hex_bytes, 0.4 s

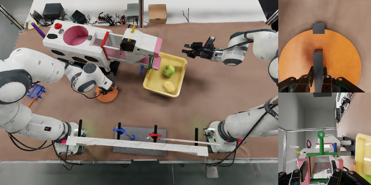R 286 766 595, -97 0 25, 0 100 -1, 47. L -277 1007 395, 0 100 0, 23 0 -97, 17. Camera 1040, -2 94 35, 100 2 0

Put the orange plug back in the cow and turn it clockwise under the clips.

80080080080080080072580680E4637F98037FFFED
